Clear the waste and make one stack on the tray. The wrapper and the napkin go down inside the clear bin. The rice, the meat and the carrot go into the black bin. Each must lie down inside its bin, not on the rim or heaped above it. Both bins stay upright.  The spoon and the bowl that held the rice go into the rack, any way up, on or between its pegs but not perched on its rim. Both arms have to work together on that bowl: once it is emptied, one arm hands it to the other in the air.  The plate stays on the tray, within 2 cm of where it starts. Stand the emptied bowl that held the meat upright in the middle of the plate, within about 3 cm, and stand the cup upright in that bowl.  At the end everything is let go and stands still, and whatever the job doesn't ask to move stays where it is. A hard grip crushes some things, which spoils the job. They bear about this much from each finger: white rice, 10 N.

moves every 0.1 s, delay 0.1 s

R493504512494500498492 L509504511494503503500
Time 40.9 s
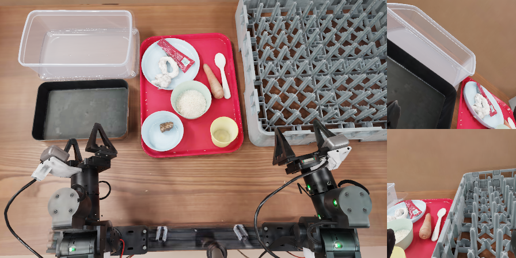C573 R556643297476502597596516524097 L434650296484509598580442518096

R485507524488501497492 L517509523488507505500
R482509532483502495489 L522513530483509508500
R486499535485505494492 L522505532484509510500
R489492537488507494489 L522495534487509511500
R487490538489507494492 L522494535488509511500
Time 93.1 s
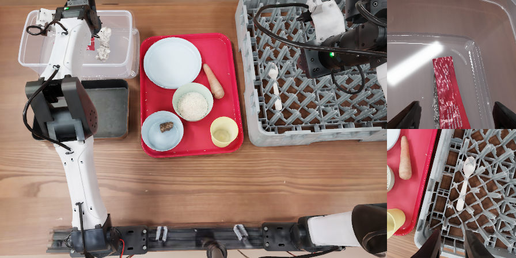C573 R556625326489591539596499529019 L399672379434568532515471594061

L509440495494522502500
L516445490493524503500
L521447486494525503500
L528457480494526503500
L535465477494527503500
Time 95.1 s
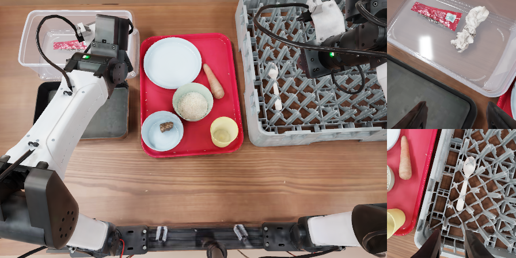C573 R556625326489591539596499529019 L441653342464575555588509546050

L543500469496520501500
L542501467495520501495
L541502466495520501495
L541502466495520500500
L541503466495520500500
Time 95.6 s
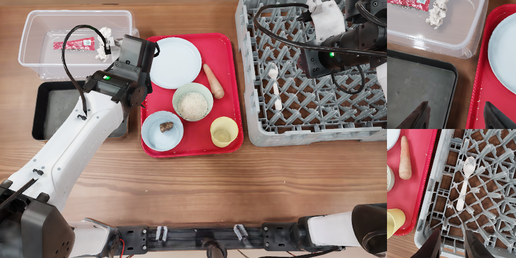C573 R556625326489591539596499529020 L455654331472578556596516525046

L540503466494520500500
L540504465494519501500
L539504465494519500495
L539505464495519500494
L537505464494519500495
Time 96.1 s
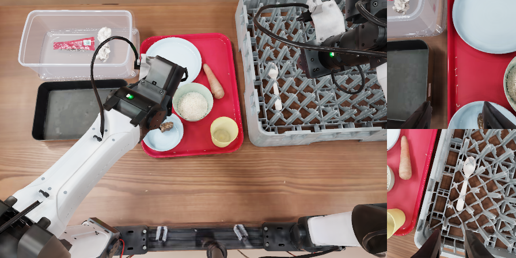C573 R556625326489591539596499529020 L470656320481581555598521502042

L538505464494519500500
L537505464494518500500
L537505464494518500500
L525504473495513499500
L519512479495513499500
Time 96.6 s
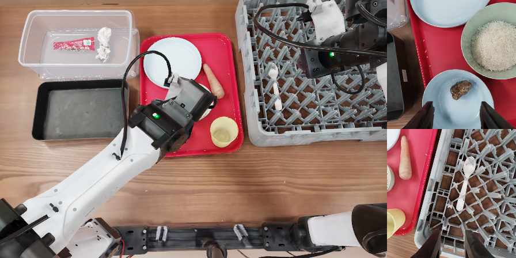C573 R556625326489591539596499529020 L483657309489585552595525480039

L514518482495514499500
L515523481494515500500
L512522484494513500500
L509520487496510499500
L507520489496508499500
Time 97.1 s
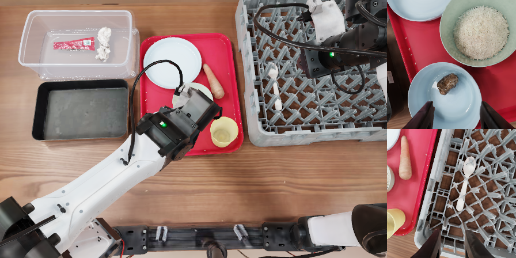C573 R556625326489591539596499529020 L486662306493586550592525469039

L506520488496507499500
L506517490496507499500
L505517489496506499500
L505516490496506499500
L504516490496506499500
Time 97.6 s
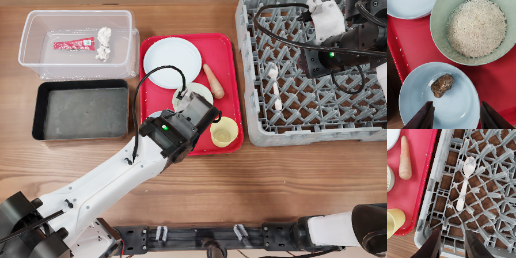C573 R556625326489591539596499529020 L487667305494587549590526465039

L504513490497505499500
L504510490497504498500
L504508491497504498500
L504508491497504498500
L504508491497504498500
L504508491497504498500
L504507491497504498500
L504507491498504498500
L504507491498503498500
L503507491497503498500
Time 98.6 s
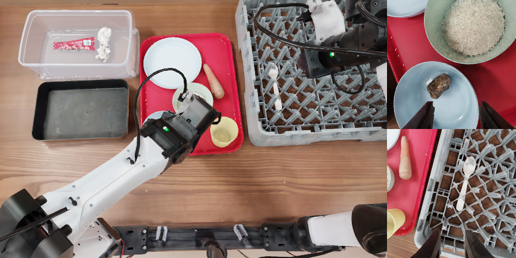C573 R556625326489591539596499529020 L487669305495587549590525463039

L503507491497503498500
L504507491498503498500
L504507491498503498500
L503507491497503498500
L503506491497503498500
L503506492498503498500
L504506491498503498500
L504506491497503498500
L503506492497503498500
L503506492498503498500
L504506491498503498500
L504506491497503498500
L503506491497503498500
L503506492498503498500
L504506491498503498500
L504518491497503498500
L503529492497503498500
L502527490497503499500
L501527488496503500500
L503524490497503499500
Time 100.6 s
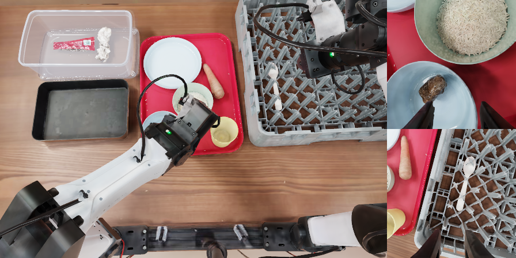C573 R556625326489591539596499529020 L487675305495587549590525463039

L502525491497503499500
L501521489497503499500
L502517490497503499500
L502515491498503498500
L502516491498503498500
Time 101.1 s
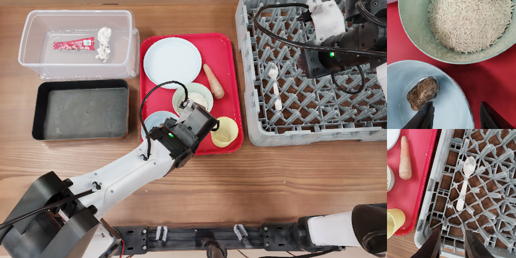C573 R556625326489591539596499529020 L488681305495587549590525463039

L501516490497503499500
L502516490497503499500
L502515491497503499500
L502513491497503499500
L502510491497503499500
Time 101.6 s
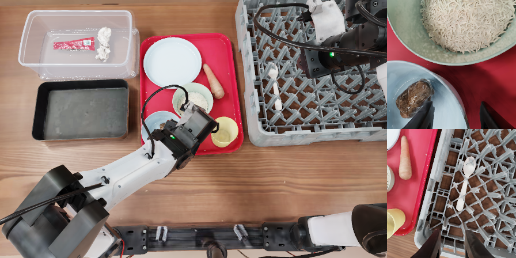C573 R556625326489591539596499529020 L488685305495587549589526463039

L502507490498503498500
L502506491498503498500
L502505491498503498500
L503505491498503498500
L503505491498503498500
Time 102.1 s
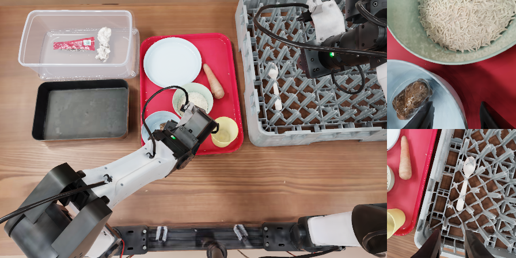C573 R556625326489591539596499529020 L488686305495587548589526463039

L503505491498503498500
L502505491498503498500
L502505491498503498500
L502503492498503498500
L503501494499503498500
L503501494499503498500
L503501495499503498500
L503501495499503498500
L503501494499502498500
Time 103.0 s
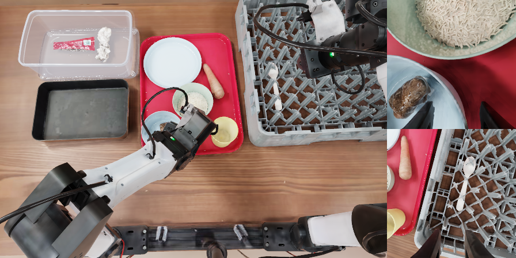C573 R556625326489591539596499529020 L487687304495588548589525463039

L503501494499502498500
L503501494499502498500
L503501494499502498500
L503501494499502498500
L503501494499502498500
L503500495
L503498497
L503496499
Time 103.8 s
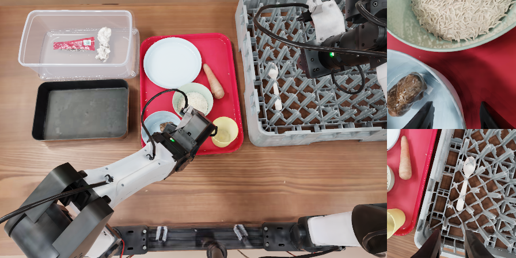C573 R556625326489591539596499529020 L487688303496588546589524461039

L502496500
L502496500
L502497500
L502497501501501499461
L501497501501501499461
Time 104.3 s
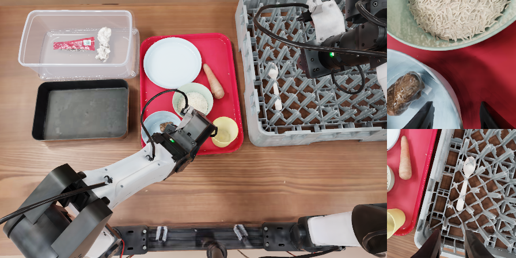C573 R556625326489591539596499529020 L488688303497589546589524461026

L501497500500501500487
L500498500500500500495
L500497501501500500495
L500497501500500500495
L501483502500499499495
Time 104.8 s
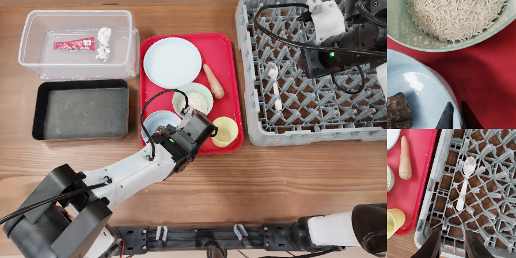C573 R556625326489591539596499529020 L488688303498589546589523461007

L502469503500498498495
L506454508500494493495
L511444515503491487495
L511443516502488484495
L506446514500487484495
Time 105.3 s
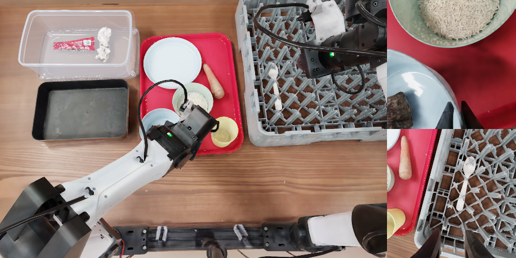C573 R556625326489591539596499529020 L488677301499591542590519462007

L499449516499484483495
L494450518499483482495
L484458521499483481495
L476466522498483481495
L469477521498485482495
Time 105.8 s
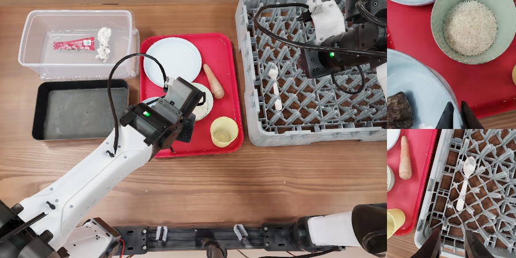C573 R556625326489591539596499529020 L485662306508592539598500479007

L468484521498487483495
L468487520498489484495
L468490520498491485495
L468491520499492486495
L468491521500493486495
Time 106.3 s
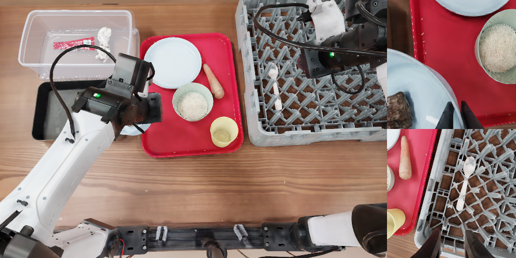C573 R556625326489591539596499529020 L469660313516592536598482502007

L468492522500493486495
L468493524500494487495
L468494525499494487495
L468494525499494487495
L467494524499493486495
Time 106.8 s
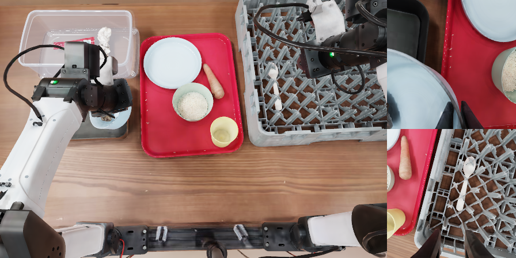C573 R556625326489591539596499529020 L454660320525590536593467517007

L466495523499493486495
L465495522499493486495
L465495522499493486495
L465494523500493487495
L465494523500492487495
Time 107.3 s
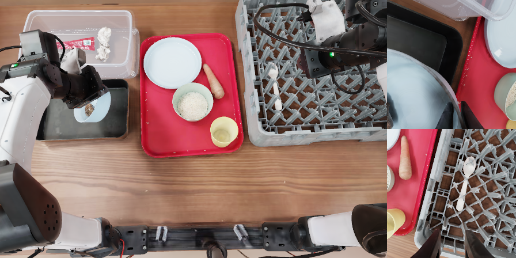C573 R556625326489591539596499529020 L438661328534587535583454531007

L464495523500492487495
L463495523500492486495
L468495518502490483495
L474495512504489480495
L478495507506487478495
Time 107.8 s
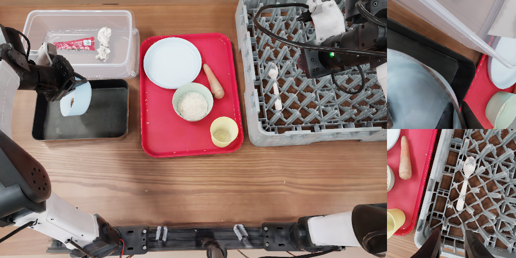C573 R556625326489591539596499529020 L424662334543582538570443543007

L478494508507486476495
L479497503507486475495
L481504498505486473495
L481506495505486472495
L480504494506486472495
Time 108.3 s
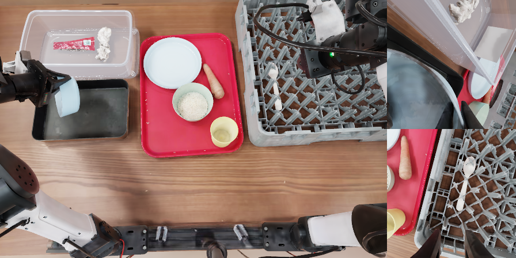C573 R556625326489591539596499529020 L413661336552566555546425547007

L479502492508486472495
L479501491509486472495
L480501489509487472495
L481501487509487471495
L483500487509487471495
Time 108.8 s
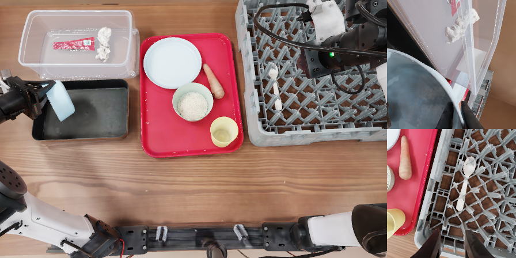C573 R556625326489591539596499529020 L402663334552543573517410541007

L486500485509488470495
L490497484508489470495
L493496483505492470495
L496498483501494470495
L499501487497497474495
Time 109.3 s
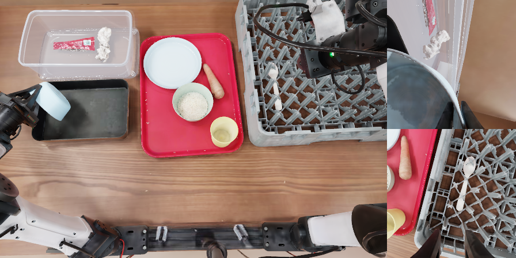C573 R556625326489591539596499529020 L394662331544516589497402519007

L499506488496498475495
L497507489498498480495
L494508488499496481495
L493510488498496480495
L493511489497496479495
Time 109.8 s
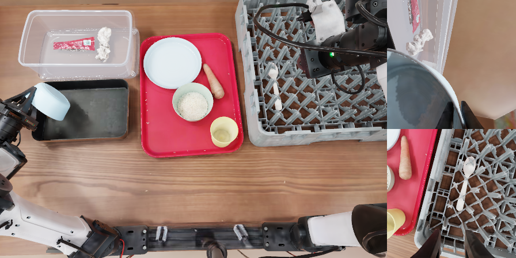C573 R556625326489591539596499529020 L393659328541503591484402510007

L494512492495498481495
L495512494494499484495
L496509496495499489495
L496507496497499493495
L496507496497499495495
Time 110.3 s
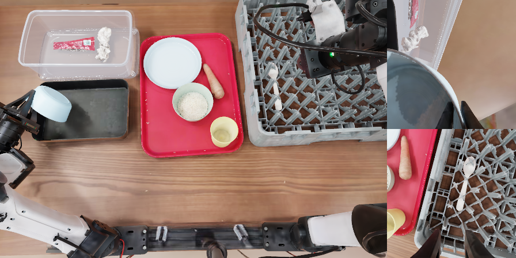C573 R556625326489591539596499529020 L392660326539498592470405511007

L495507497497499496495
L495507497498499496495
L495505497
L495506496498499497495
L495508497498499497495
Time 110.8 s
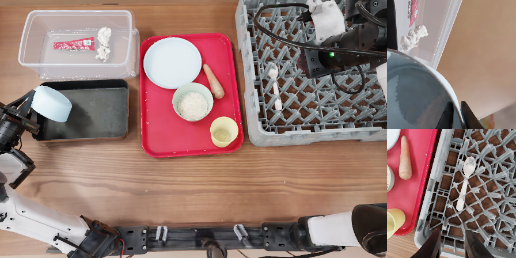C573 R556625326489591539596499529020 L392660326539498592469405511007

L495507497498499497495
L495507497498499497495
L495507497498499498495
L495507497498499498495
L495506497
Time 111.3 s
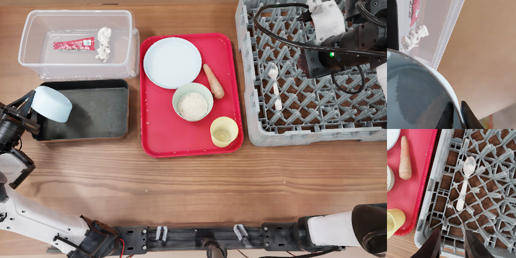C573 R556625326489591539596499529020 L392660326539498592468406512007

L495505497
L495505497
L495505497
L495505497
L496504497
L498504498
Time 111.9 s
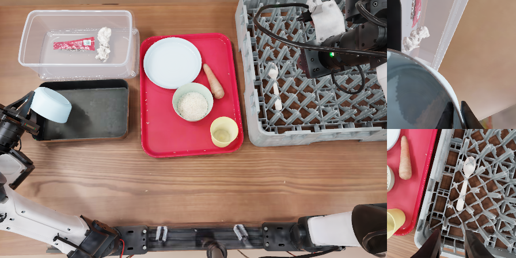C573 R556625326489591539596499529020 L391661326538499593467406512006

L500503499
L500503499
L500503499
L500503499
L505491505499501500495
L509478510499502502495
L513462514501504510495
L515446518505505519495
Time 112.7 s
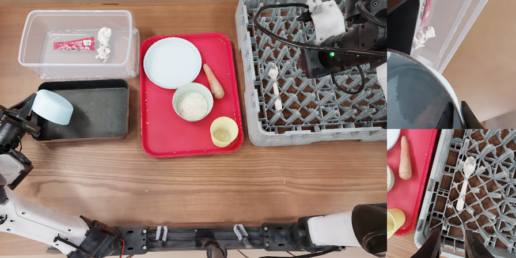C573 R556625326489591539596499529020 L392662326539503592461410519006

L514440522508506525495
L512440522509506528495
L512443522509506529495
L513443522510506530495
L516444523510507530495
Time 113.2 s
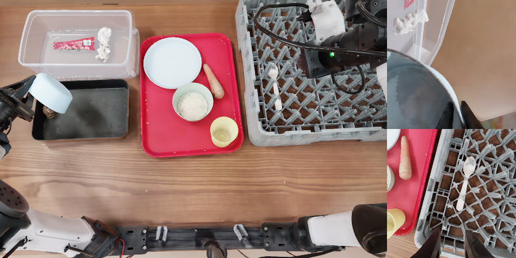C573 R556625326489591539596499529020 L399647332547513587475407527006

L519446522509507530495
L524450522509508530495
L527453522509508531495
L531459521509508530495
L534464520509508529495
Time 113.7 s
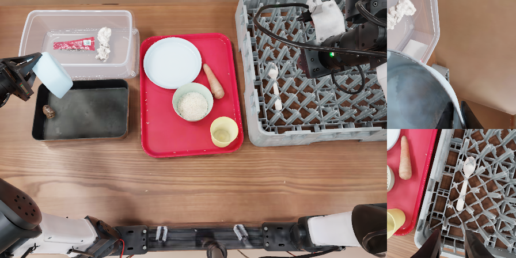C573 R556625326489591539596499529020 L409635339553526581502404529006

L537470518507507527495
L538474518507506525495
L538478516506506524495
L538480515506505522495
L538482515506505522495
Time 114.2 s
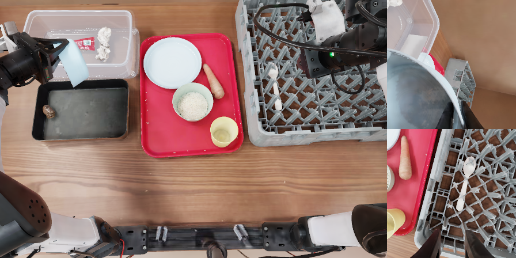C573 R556625326489591539596499529020 L426633345555539574530408526006

L538481514505505521495
L538480514505505521495
L537480515506504520495
L537483515506504520495
L536486515505504519495
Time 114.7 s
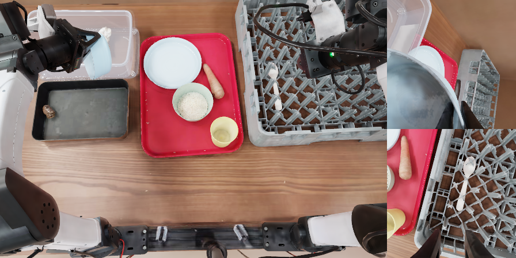C573 R556625326489591539596499529020 L443633349553551568551417523006

L536488516504504519495
L536491518503504519495
L536495519502504519495
L536495519503504518495
L536494519504504518495
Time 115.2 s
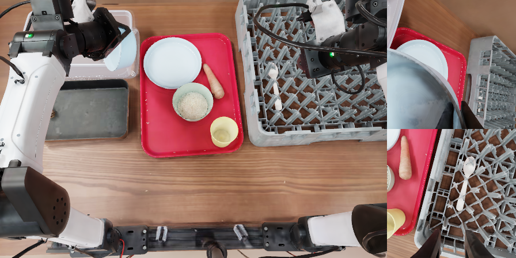C573 R556625326489591539596499529020 L461633353548563562569430517006

L536493518504504518495
L537493518503504518495
L537493518503504518495
L536496519504504518495
L535499519504504519495
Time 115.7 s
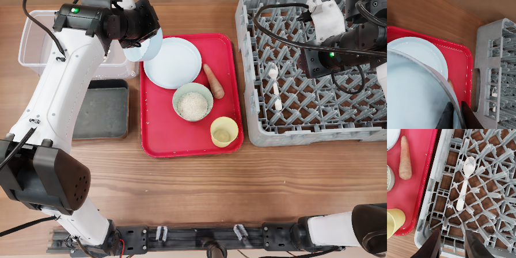C573 R556625326489591539596499529020 L478635358540573555583446511006

L533506517504505520495
L531511516504506521495
L525519514504506522495
L520524513504507522495
L513528510504507522495
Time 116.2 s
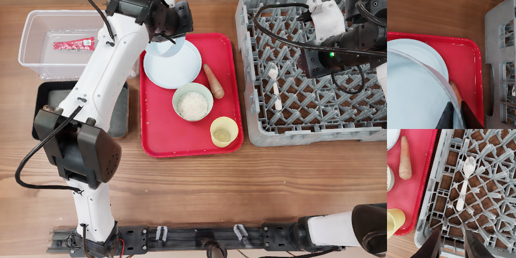C573 R556625326489591539596499529020 L492643362528582549594467501006

L508530509503507521495
L503531507504506520495
L501532506504506518495
L500535504503506518495
L499542501501506519495
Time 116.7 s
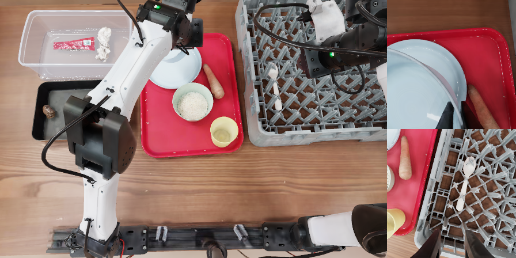C573 R556625326489591539596499529020 L494658364515587548599488492006

L500546501500507519495
L500546500500507519495
L500544501500507519495
L500543500500507519495
L500528500501505515495
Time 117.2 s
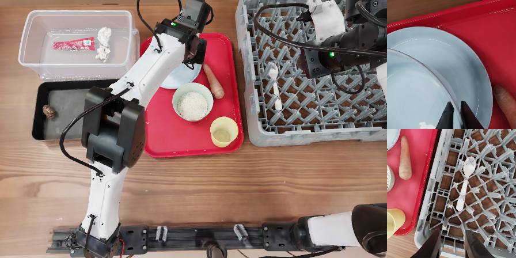C573 R556625326489591539596499529020 L493676363502590544598507482006

L500526500502504513495
L500522502503503512495
L500521502502503511495
L501523499501502509495
L502520500502501506495
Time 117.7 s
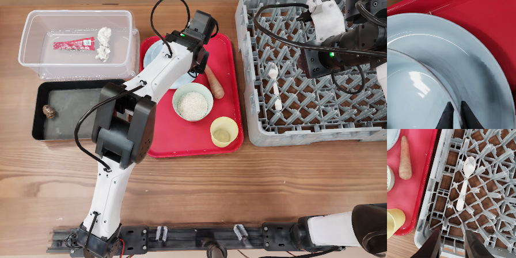C573 R556625326489591539596499529020 L493686364493589544596519477006

L501522498500500505495
L501522496499500504495
L501522495498500503495
L501522494497500503539
L501522493497500503539
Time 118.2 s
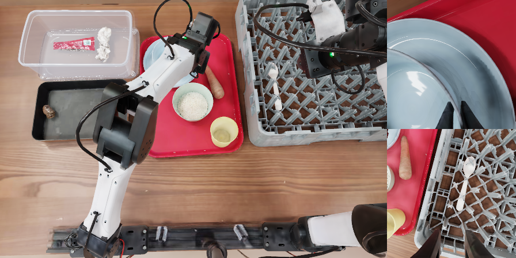C573 R556625326489591539596499529020 L493687365491587548595522477013

L502520494497500503523
L503510497
L503510497
L503510497
L503510497
L503510497
L504502499
L504494502
L504494502
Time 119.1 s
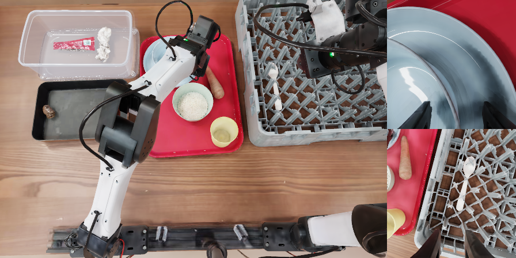C573 R556625326489591539596499529020 L492689364490588546594523476043

L504494502
L504494502
L504494502
L504494502
L504494502
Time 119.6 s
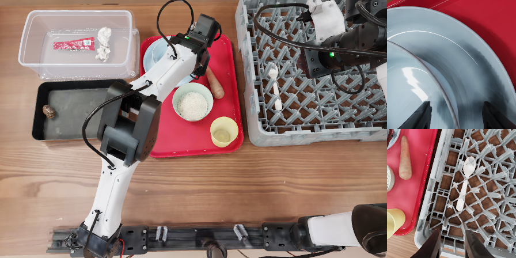C573 R556625326489591539596499529020 L492689364489589544594524476043

L504495502
L504495501
L503495502
L501495502
L501495502
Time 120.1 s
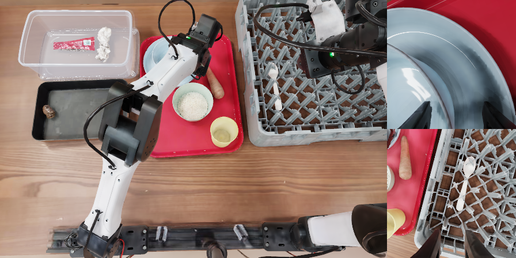C573 R556625326489591539596499529020 L493689364489589544594524475043

L501495502
L501495502
L501495502
L501495502
L501495502
L500495502
L500495502
L500496502
L500496502
L500495502
L499496502
L499496502
L499496502
L499496502
L500481503501499498500
L501467505501499497500
L503455508502498493500
L504451510502498490500
L502452505501498487500
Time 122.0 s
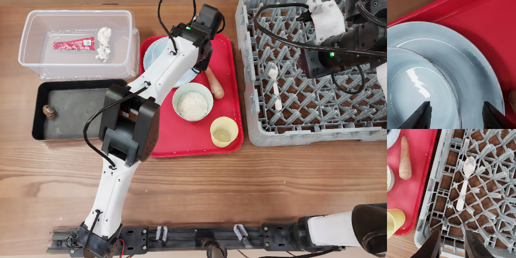C573 R556625326489591539596499529020 L494680364490590543594523475043

L501452502501498484500
L494460488499497484500
L489457479499496483500
L485459468500496483500
L485466464501496483500
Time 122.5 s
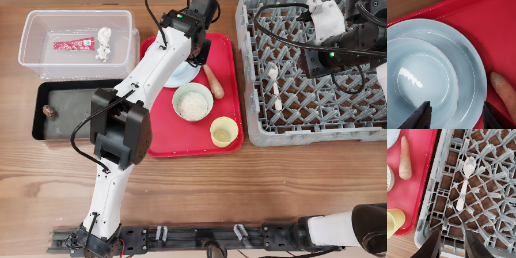C573 R556625326489591539596499529020 L494670360500592539597510477043

L484478459500497484496
L484485458499497485500
L483488457498497486495
L484486458499497486500
L489485472500498488500
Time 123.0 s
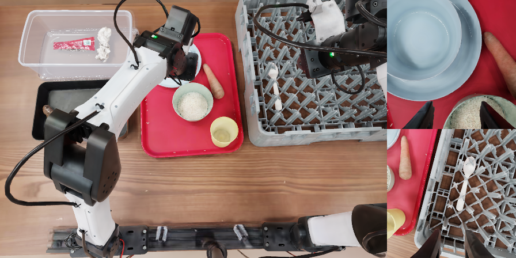C573 R556625326489591539596499529020 L489666343513592538598495480039

L490489475501498488500
L491495477501498488500
L489499474499498489500
L493500484500498491500
L496502492501498492500
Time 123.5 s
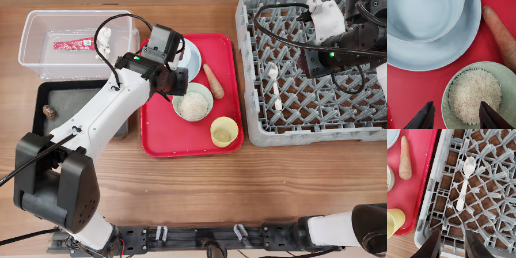C573 R556625326489591539596499529020 L486666334521590537597485482038

L496503495501499494500
L495503495500499495500
L495501496500499495500
L495502497501499495500
L495504497501499495500
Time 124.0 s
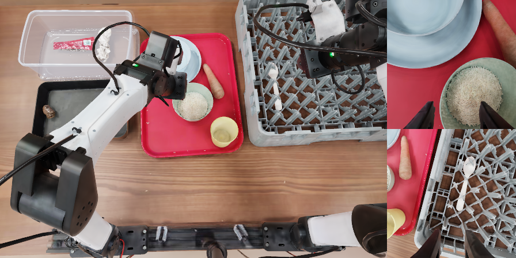C573 R556625326489591539596499529020 L486670333524590537597481482038

L495505496500499496500
L495502496500499496500
L496500496500499497500
L495499496500499497500
L495498497500499497500
